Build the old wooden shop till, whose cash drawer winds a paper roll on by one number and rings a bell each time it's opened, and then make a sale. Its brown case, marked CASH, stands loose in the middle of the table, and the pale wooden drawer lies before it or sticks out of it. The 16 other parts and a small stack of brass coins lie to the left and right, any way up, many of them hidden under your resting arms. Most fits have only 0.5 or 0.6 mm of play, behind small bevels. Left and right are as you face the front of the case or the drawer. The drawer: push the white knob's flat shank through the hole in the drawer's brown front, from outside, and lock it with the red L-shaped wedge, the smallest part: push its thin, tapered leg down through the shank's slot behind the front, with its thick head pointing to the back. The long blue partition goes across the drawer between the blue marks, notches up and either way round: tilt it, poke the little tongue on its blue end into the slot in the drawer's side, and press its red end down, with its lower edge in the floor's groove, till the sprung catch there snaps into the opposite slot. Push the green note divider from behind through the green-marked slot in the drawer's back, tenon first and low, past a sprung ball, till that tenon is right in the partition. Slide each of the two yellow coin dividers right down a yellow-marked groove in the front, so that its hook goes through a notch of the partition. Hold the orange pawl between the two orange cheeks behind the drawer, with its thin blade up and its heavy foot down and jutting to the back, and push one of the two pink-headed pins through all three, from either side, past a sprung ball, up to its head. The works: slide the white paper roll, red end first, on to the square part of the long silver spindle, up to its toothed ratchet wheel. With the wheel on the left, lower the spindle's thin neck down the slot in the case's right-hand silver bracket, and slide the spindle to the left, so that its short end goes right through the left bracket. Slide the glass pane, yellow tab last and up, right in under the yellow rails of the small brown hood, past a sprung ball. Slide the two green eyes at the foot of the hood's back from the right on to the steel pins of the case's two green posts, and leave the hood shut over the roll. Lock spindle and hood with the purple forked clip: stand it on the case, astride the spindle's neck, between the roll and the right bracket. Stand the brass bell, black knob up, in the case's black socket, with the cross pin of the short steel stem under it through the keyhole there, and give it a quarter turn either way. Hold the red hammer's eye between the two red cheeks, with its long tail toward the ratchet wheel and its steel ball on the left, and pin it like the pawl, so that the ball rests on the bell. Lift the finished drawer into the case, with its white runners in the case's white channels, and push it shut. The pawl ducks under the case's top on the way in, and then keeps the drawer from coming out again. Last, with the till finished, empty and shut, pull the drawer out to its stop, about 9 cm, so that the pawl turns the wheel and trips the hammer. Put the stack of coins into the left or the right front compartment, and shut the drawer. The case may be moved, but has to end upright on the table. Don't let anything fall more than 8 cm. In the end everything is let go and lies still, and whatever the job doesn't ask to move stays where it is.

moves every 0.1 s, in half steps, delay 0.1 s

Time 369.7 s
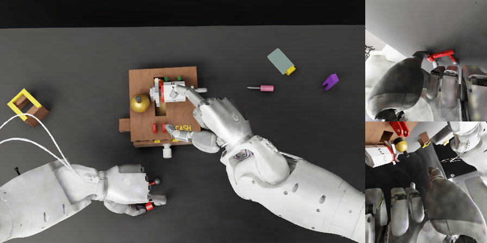C576 R496710305416548526484524404054e600670235 L481754259529593476588485546023e414650237

hold
R500470500500500500473 L495484502
R500440500500500500473 L489468507
R504462501501500498492 L492476510
R502492501 L498488506
L499492502
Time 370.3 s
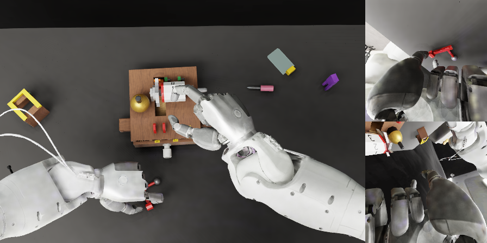C576 R496702305416548526485524404027e603667236 L479750260528593476588485546024e412647236

L499492504e505484508
L499492502e507482509
L501490504
L499492504
L499492502
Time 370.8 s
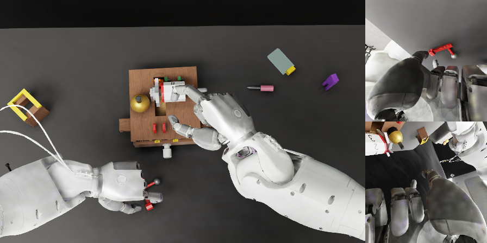C576 R496703306416548526485524404027e603667236 L479749261528593476588485546024e412644237

L499492502
L499492504
L499492504e506486506
L499492502e507486509
L503494503
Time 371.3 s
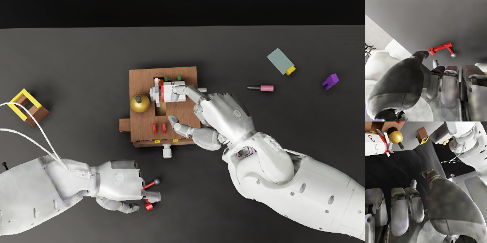C576 R496703305416548526485524404027e603667236 L478747261528593475588485546024e412642238

hold
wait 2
L480496508501492503500e489490494
L427490525500476511500e460472475
L372480537500456517500e433456450
L347470536500444517500e419446429
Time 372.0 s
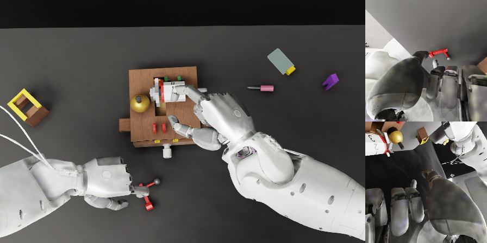C576 R496703305416548526485524404027e603667236 L463744265525595480579491561024e406637232

L351466523501442515500e422452417
L382472509501450509500e439464423
L429482502501468504500e463482449
L474492501499486502500e487494478
L496498501
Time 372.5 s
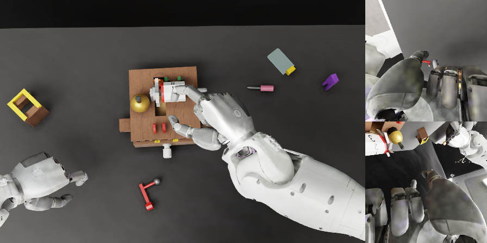C576 R496703305416548526485524404027e602667236 L438739268523597489553497585024e392629218

hold
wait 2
R483500489503492499500e494500506
R438502459512474491500e477500522
R388508415523448483500e455496541
R361520373534426472500e435488557
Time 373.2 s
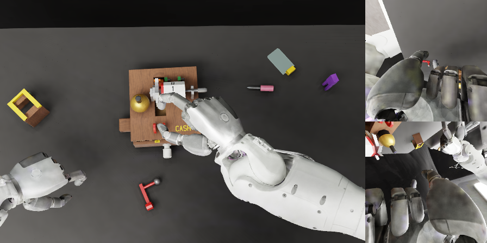C576 R487704299416552516501531405027e598666240 L437739268523597489552497585024e392629217

R360540339543412462500e417476566
R389564324553400453500e403462569
R438592331558396444500e395448566
R494612368563398438500e392436557
R545618423566406435500e397430544
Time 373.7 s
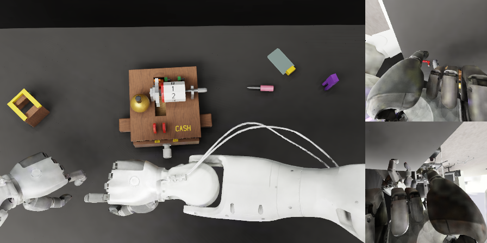C576 R461723256451586484585542467027e575657256 L437739268523597489552497585024e392629217

R575604480564420436500e406428530
R584578526557436442500e419436518
R571548545546454455500e440450508
R543522535527474473500e465470502
R514506514510490491500e487490500
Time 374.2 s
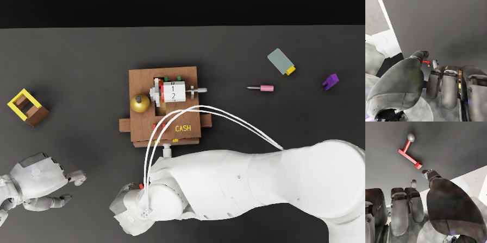C576 R479745255503598519593490535027e554642262 L437739268523597489552497585024e392629217

hold
hold
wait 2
R502512501
R502524505
R501518503
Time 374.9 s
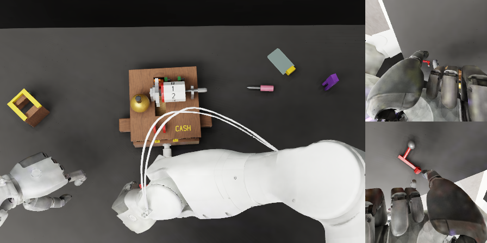C576 R480747257505597522592487537027e552641262 L437739268523597489552497585024e392629217

R499518502500498500500e474494497
R501524504e469496497
R498522506
R499522504
R500512500500498500472
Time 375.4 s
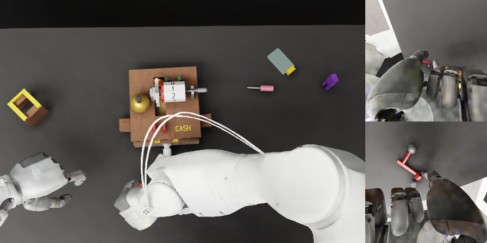C576 R480753258505597522592487537027e548642262 L437739268523597489552497585024e392629217

R501502498500498500472
R500500500500500500490
R500500500500500500490
R500500500500500500490
R500470500
R500440500
R501422503
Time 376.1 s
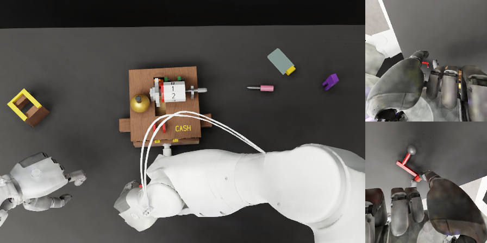C576 R480749258505597522591487538013e549641262 L437739268523597489552497585024e392629217

R501412503
R501448504
R501488504e496484501
Re492492499
hold
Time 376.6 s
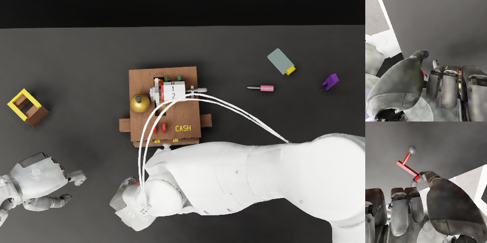C576 R481736258505597522591487538013e552630263 L437739268523597489552497585024e392629217

hold
hold
R495498492494502504490e506506500
R480490472481510517490e526520503
R464478451468522531490e552540502
R451460446457534544490e575558497
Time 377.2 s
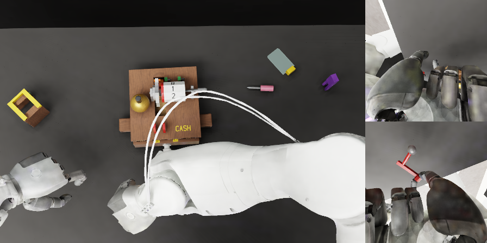C576 R477734254496599512594499533013e557633263 L437739268523597489552497585024e392629217

R450438461449546554490e596572486
R462418493445556559490e612578472
R487408531446566561490e619576453
R519408571451572559490e623566436
R556414599457576555490e620554422
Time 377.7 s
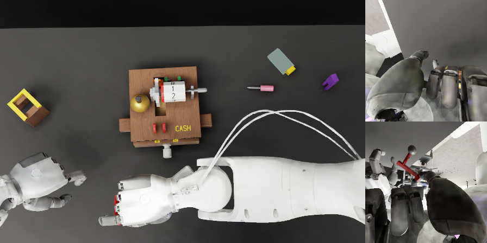C576 R469710255436575484575556464013e586652253 L437739268523597489552497585024e392629217

R593430614464576547490e612536413
R619448613471572539490e599518413
R628462599477564528490e583504417
R621474578484552520490e566494430
R597484554491538514490e544490448
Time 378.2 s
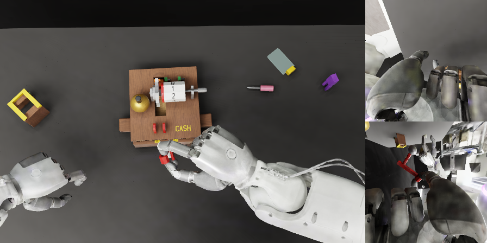C576 R496696281415550515520558421013e610658234 L437739268523597489552497585024e392629217

R558492529495522509490e525492471
R520498509497508503490e508496490
hold
hold
hold
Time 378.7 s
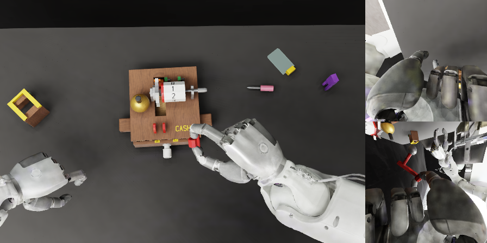C576 R506695287415546526506556417013e615657228 L437739268523597489552497585024e392629218

hold
L506500502499500497500e500502500
L518502504498496495500e503508503
L534506506493490491500e504516508
L552506508488484487500e507524511
L568508507483482481500e509532512
L581508506479478475500e510542512
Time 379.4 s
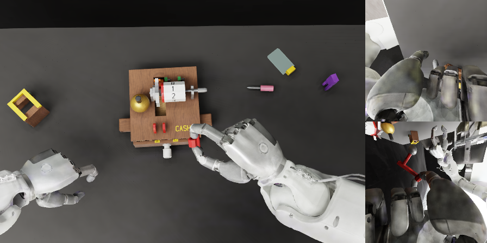C576 R506695287415546525506556417013e615657228 L446739270533593485543499590024e393633219

L590508503473474473500e513550511
L599504502468472470500e514556507
L607500498464470464500e518562504
L610496495459468460500e519568500
L608486494454468456500e520570492
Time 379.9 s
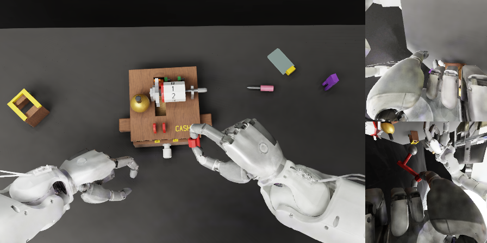C576 R506695287415546526506556417013e615657228 L473740272564572475520517597024e397648221

L604478495451468453500e520572486
L594472498450468450500e523574478
L583468500447468447500e523574472
L566464505446468444500e523570466
L547462511450470444500e523564459
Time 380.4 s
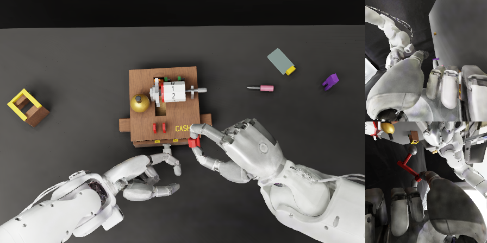C576 R506695287415546525506556417013e615657228 L498732272596519478508555583024e402666215

L527462518452470444500e523560455
L510466520456470446500e521554452
L494472523461472450500e519546452
L480478525464472453500e519540452
L471484521471474458500e516532455
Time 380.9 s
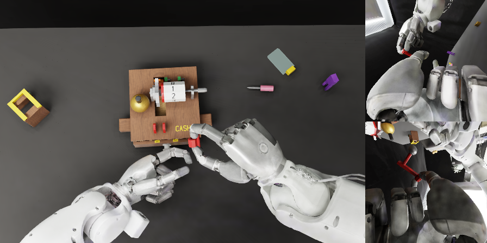C576 R506695287415546526506556417013e615657228 L502722278593465510523578559024e408681204

L466492518477478464500e514526460
L467496514481482470500e512520468
L476500508486488480500e509514476
L485502505493492489500e505508487
L496502501e501502496
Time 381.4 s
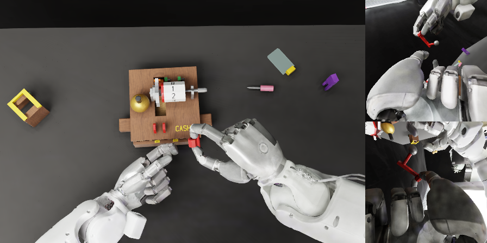C576 R506695287415546526506556417013e615657228 L495720282577445533536579550024e411686195

hold
hold
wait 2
L520486509500500500492
L538472518500500500492
L526480511
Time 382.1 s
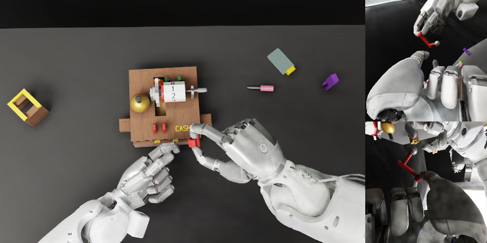C576 R506695287415546525506556417013e615657228 L497718284576445534536579549020e412687195

L506496502
hold
hold
L515488505497498501500
L530478511495496502500
L532476512
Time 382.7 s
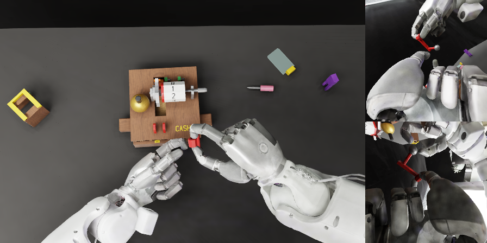C576 R506695287415546525506556417013e615657228 L501715285576446535535580549018e413688197

L530478511
L528480512
L526480511
L515488505500500500483
L504496501500500500483
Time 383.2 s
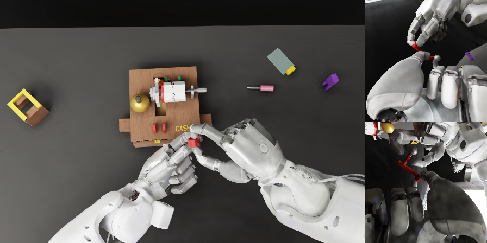C576 R506695287415546525506556417013e615657228 L508710288576446536534581548011e416689199

hold
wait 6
R500500500502500501516
R500500500500500500516
R500500500500500500511
hold
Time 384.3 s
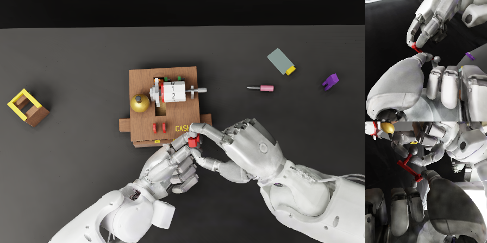C576 R506695287415546526505556417023e615657228 L509709288576446536534581548004e416689199

hold
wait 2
R508494496
R517490495
R518490496
R517492495
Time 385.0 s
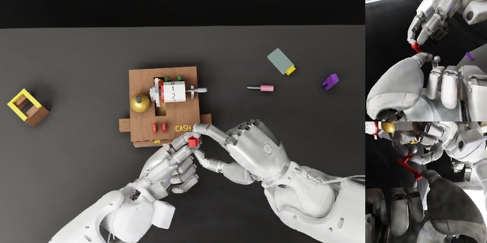C576 R508693286415546526506556418024e617656227 L509709288576446536534581548004e416689199

R514492497
R513492498
R509494499e506504483
R507496498e506508483
R508500495
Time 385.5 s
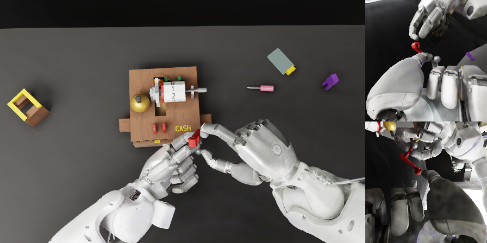C576 R512691285415546526505557418024e619654223 L509709288576446536534581548004e416689199

R510496497
R510496497
R508496496
R507496498
R506498500
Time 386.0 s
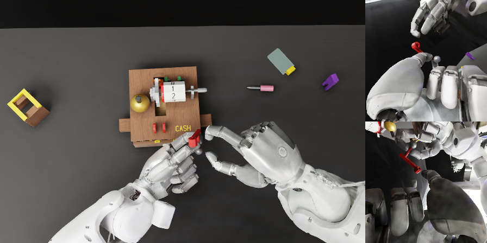C576 R514690284415546526505556418024e621653221 L509709288576446536534581548004e416689199

R505498498
R505496498
R507496498e505504487
R507496498e505506485
R506500496
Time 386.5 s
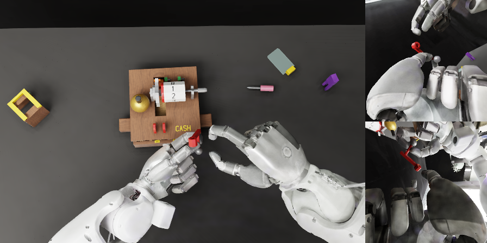C576 R515689284415546526505557418024e622653220 L509709288576446536534581548004e416689199

R505498498
R507498498
R507498498
R504498499
hold
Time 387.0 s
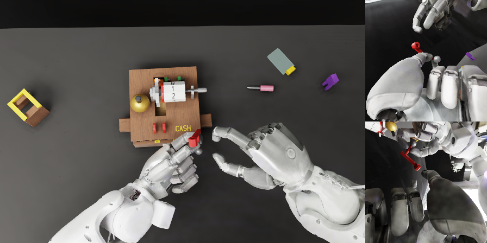C576 R517689283415546526505556418024e622653218 L509709288576446536534581548004e416689199

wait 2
R501504504499500497500e499502502
R505522521498502493500e495506507
R515544541494506487500e489512513
R522560557491508484500e485516518
R530574570488510481500e481520523
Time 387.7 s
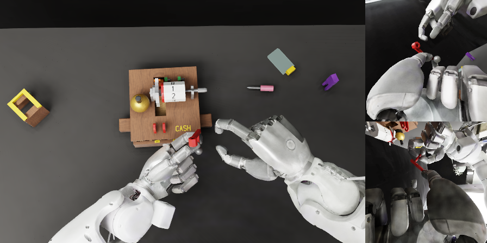C576 R519696290419553527507553416024e621654220 L509709288576446536534581548004e416689199

R537584579485512476500e475522527
R544586584482512474500e473524528
R552590587479514475500e470526532
R557590584477516477500e464524534
R560584577477518477500e464522534
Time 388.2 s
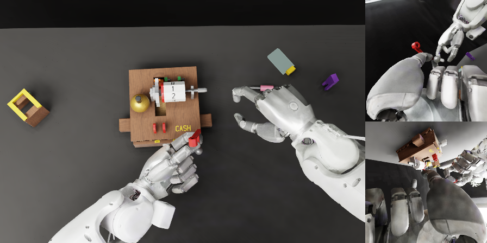C576 R534722315440576524505534406024e613661228 L509709288576446536534581548004e416689199

R560576568476518479500e463520533
R559570560474518482500e461518531
R556560550476516485500e462516529
R550552537477516487500e465512526
R541542528480514491500e468510523
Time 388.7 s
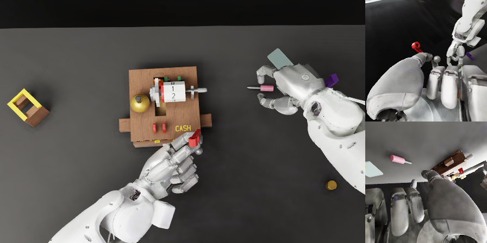C576 R549739329456589514494513401024e604665236 L509709288576446536534581548004e416689199

R533532520482512491500e474508518
R523520513487508495500e481504512
R512510507492504497500e489502507
R504504501e497500503
hold
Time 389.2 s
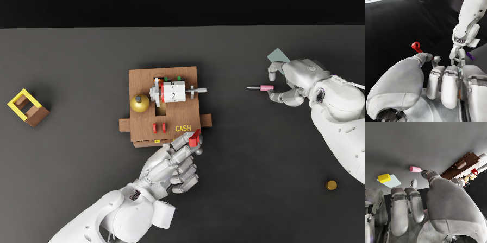C576 R556746333462592506487501401024e598667240 L509709288576446536534581548004e416689199

hold
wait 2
R497510503
R492522504
R489518500
R492518499
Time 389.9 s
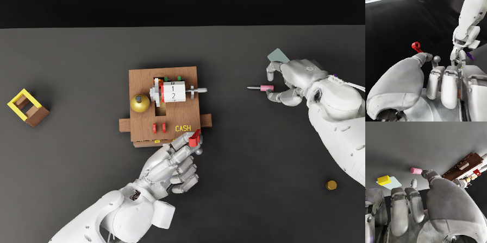C576 R555748334462592506486501401024e596668241 L509709288576446536534581548004e416689199

R492522499
R488524498
R489524500
R494514500500500500474
R496502499500500500474
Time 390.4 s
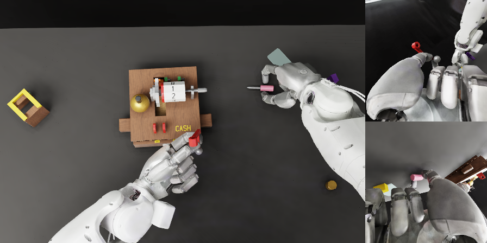C576 R553754334462592506486501401018e591671242 L509709288576446536534581548004e416689199

R500500500501500498492
R500502500501500498492
R500502500500500500492
R501470498
R501440498
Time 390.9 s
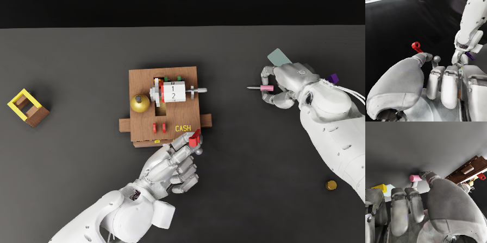C576 R553753333462592506487501401011e592670242 L509709288576446536534581548004e416689199

R506420502
R504412501
R505448504
R504488501
hold
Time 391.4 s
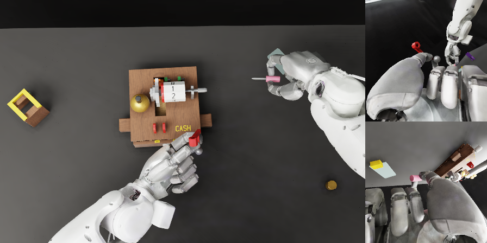C576 R553736334462592507486501401011e602663239 L509709288576446536534581548004e416689200

hold
hold
L502494501504502506500e495496507
L507478505514510520500e483480524
L505462510528520540500e465458543
L494452517540522555500e453438553
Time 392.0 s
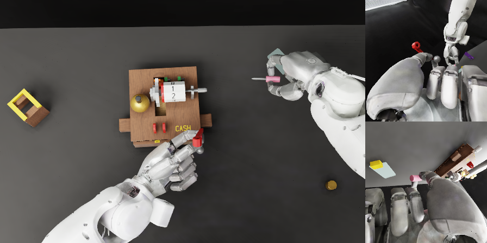C576 R553736334462592507486501401011e602663239 L510706289584453527528580553004e413685203

L478450526545518565500e446422555
L463452533545512569500e445412546
L446452538545506565500e450412533
L438452542541500557500e456420520
L445458535533496544500e469436510
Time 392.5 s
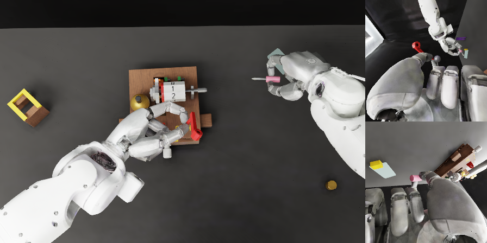C576 R553736334462592506486501401011e602663239 L500694296600504506493559580004e400666214

L465472521519496524500e482462504
L487488508507498509500e494486500
hold
hold
hold
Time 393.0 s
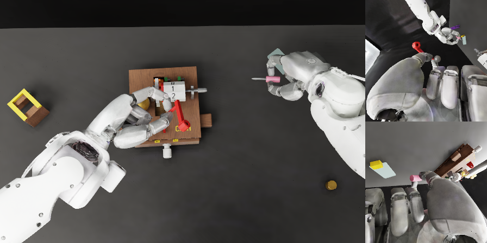C576 R553736334462592506486501401011e602663239 L494689300598519509483547587004e397658215

hold
L499508502501500503500e501500503
L500530506506500513500e505500508
L498554510511502527500e510498519
L495574513514502537500e515494524
L488584517520504545500e517492530
L482588521526508552500e520490533
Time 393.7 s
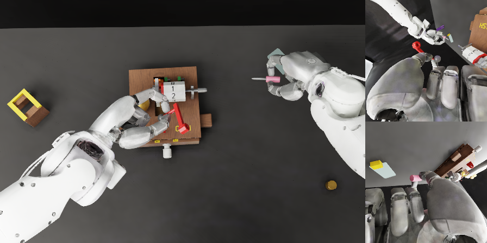C576 R553736334462592506486501401011e602663239 L492703303590541511474533591004e399657219

L477584523532510554500e522488533
L472574524534512553500e522486533
L468562525533514550500e521484531
L470548523531516545500e520484528
L474534520527514537500e517484523
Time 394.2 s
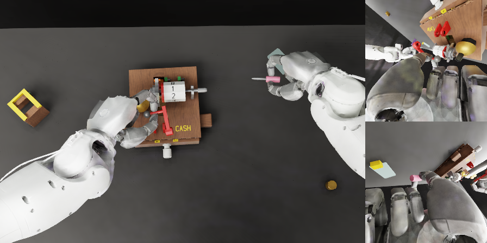C576 R553736334462592506486501401011e602663239 L483724310559578522481487597004e405653228

L479522516521512529500e513488517
L490510511514508516500e507492509
L498502506504502506500e503498503
hold
hold
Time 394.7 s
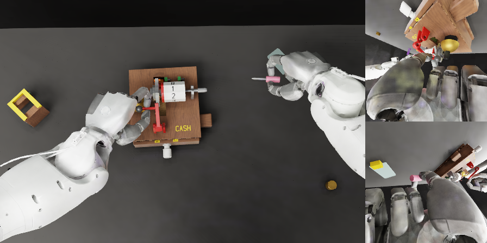C576 R553736334462592506486501401011e603663239 L481727312549583527488475596004e407651231

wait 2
R490498498503498499492e500500500
R461490490509494499492e503498499
R426478475515488499492e508494496
R399468457518486502492e510492495
R384460439521486507492e513490494
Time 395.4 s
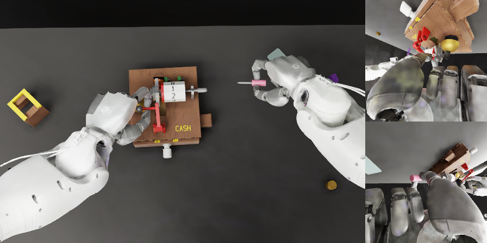C576 R541733329462592511492509401011e603662239 L481727312549583527489475596004e407651231

R382452421520486509492e513490494
R390448409516486514492e513490494
R407452411511490517492e511490493
R433460427508494513492e508494496
R461474454505496508492e505496498
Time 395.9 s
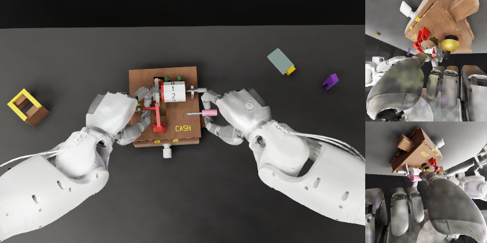C576 R512721307449584519501523403011e606660237 L481727312549583527489475596004e407651231

R488490485e503498499
R500496500
hold
hold
hold
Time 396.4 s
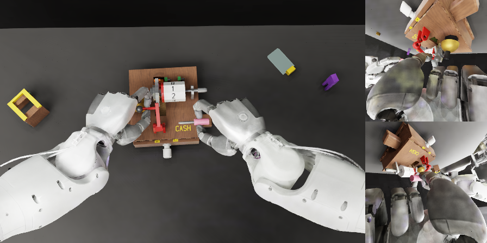C576 R509719303447583519502524403011e605661237 L481727312549583527489475596004e407651231

R494520506e488512504
R478570513e461542509
R467608509e439562510
R468588499e449550505
R482538496e478522501
R494504498
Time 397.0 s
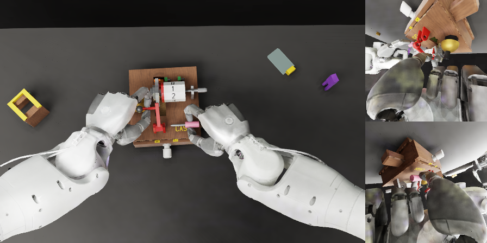C576 R504737305447583520502524403011e597669238 L481727312549583527489475596004e407651231

hold
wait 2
L500504500498504499500
L501506498494508498500
L500504500496506499500
L500504500496504499500
